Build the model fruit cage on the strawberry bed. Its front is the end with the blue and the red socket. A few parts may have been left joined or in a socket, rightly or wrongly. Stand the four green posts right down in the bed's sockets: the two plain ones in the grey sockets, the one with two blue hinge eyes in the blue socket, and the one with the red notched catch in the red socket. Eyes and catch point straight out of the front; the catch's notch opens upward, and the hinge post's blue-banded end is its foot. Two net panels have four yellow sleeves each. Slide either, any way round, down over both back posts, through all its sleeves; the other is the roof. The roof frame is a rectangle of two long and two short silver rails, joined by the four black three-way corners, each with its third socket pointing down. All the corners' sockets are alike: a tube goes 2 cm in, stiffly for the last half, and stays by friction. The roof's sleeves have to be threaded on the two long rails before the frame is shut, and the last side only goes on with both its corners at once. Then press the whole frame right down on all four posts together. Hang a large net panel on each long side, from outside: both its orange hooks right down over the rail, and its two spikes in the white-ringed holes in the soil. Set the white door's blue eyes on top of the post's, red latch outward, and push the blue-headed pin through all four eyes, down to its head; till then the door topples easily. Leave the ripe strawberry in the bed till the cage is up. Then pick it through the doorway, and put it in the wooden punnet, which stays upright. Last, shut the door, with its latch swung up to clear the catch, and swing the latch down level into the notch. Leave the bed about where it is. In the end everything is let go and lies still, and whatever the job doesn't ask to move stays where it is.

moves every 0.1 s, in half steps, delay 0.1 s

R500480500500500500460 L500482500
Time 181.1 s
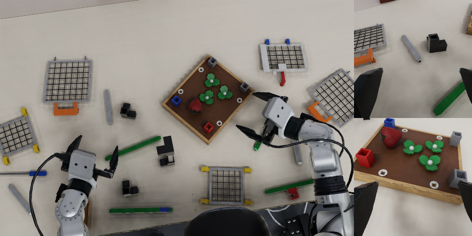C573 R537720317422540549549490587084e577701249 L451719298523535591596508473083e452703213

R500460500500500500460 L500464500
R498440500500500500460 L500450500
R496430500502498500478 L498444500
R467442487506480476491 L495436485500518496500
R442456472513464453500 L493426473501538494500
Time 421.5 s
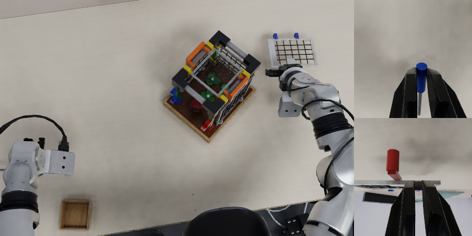C573 R561718343499579562400502497008e570672273 L416724283483599500499500400010e434665238

R494498501 L502494504
R494498499 L502496504
L500498502
R496500500
hold
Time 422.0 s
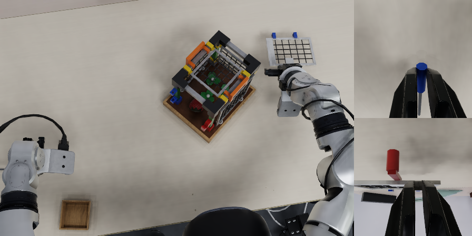C573 R560717343498578562400500497008e571672272 L417723283484599501500500400010e434665238

hold
R501462492507504527494
R499422486517506556494
R486374483527502557494
R465348487532496543494
R444344481536490527494
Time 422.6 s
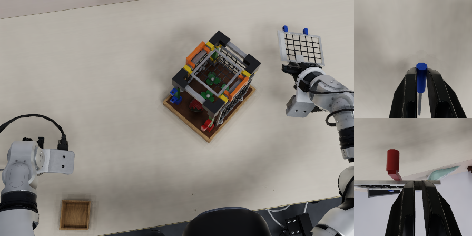C573 R562700340482567572403474500008e580669266 L417723283484599501500501400010e433665238

R430354471534486519494
R397376466532476523494
R377396466530470527494
R359420466527462537494
R353438466522458542494
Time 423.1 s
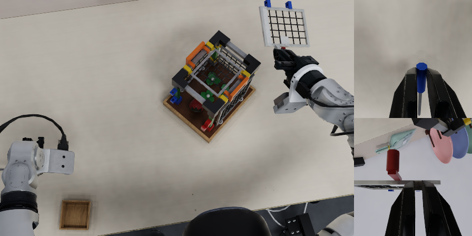C573 R544676335462546580410462479008e584666262 L417723283484599501500501400010e433665238

R349452460517454556494
R350456454516452564494
R359460438509454573494
R369456425507456579494
R391464403494462580494 L544472522508490477490
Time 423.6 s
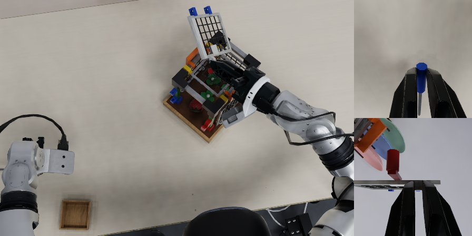C573 R510670324422513562448431450008e578678266 L417723283484599501500501400010e434664238

R406472387484464579494 L588444545518480456490
R433506377464470563494 L617426559528474440490
R451536377447474547494 L625424560528474436490
R475584401437484526494 L627422560526472434490
R491610429438494514494 L629418562526472434490
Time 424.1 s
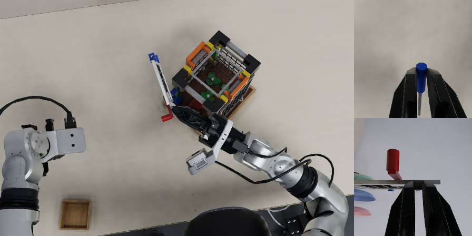C573 R493676299412487545499404472008e572698257 L437709295521596519522514404011e434662240

R511628469453508506494 L629420562526474434490
R521628494467516505494e501538426 L629418562528474436490
R522606506484518500494e498528442 L627416562528474436490
R518584504490514499494 L627414560526474434490
R507542495 L625412558526474434490
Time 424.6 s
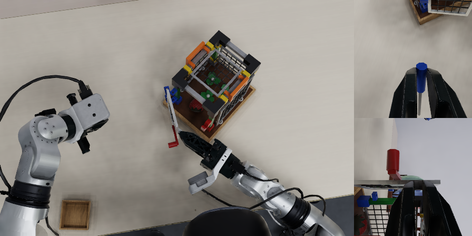C573 R498701298418499557500400498008e573706244 L462694308552574543548517414011e435663243

R497516490 L623410558528474434490
R491500487 L619412556528474438490
R491498487 L613414553526474438490
R491498487 L590428543521478450491
R491498487 L567440533518484462491
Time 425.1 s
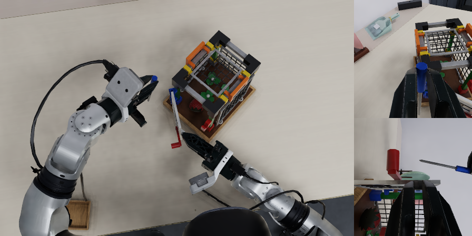C573 R499705298419500559499400499008e573707242 L488677321566534567570505429010e440671252

R493498489 L537464518512490479491
R497496494 L520476506509498491491
R498496496 L510486499
L510490497
L510490497
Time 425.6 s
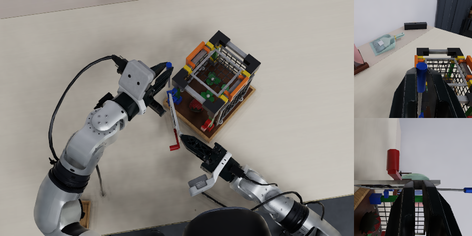C573 R498705297419499558500400499008e572707242 L493672325564522573575500434010e443675256

L510492497
L508494497
L504494498
L502496498
hold
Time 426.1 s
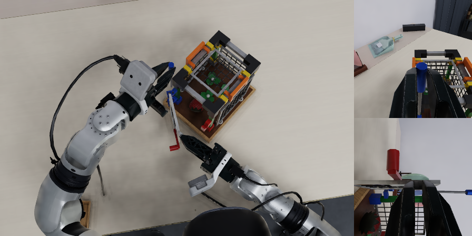C573 R498705297419499558500400499008e572707242 L494671324565521573574500433010e443675256

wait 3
R500502500
R500502498
R504502502
R507502507
R507500509
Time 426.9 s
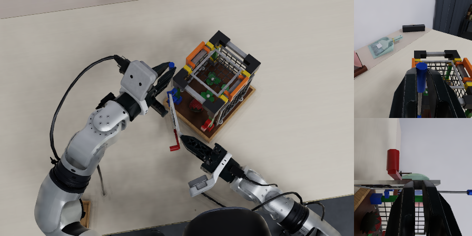C573 R498705297419499558500400499008e573707241 L495671324565521573574501433010e443675256

R511504513
R511504515
R509504513
R505502509
R503500506
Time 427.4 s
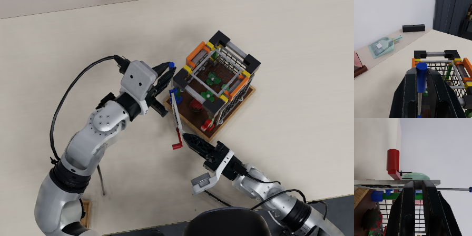C573 R500706298418499558500400499008e573707242 L495671324565521573574501433010e443675256

R503500506
R504500504
R504500504
R504500504
R502500504
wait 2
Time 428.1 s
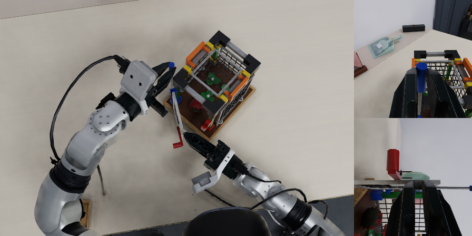C573 R500706299419499558500400499008e574707242 L495671324565521573574501433010e443675256

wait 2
L500506502
L500512502
L500514500
L500516502500498500490
L502518500
L502516500
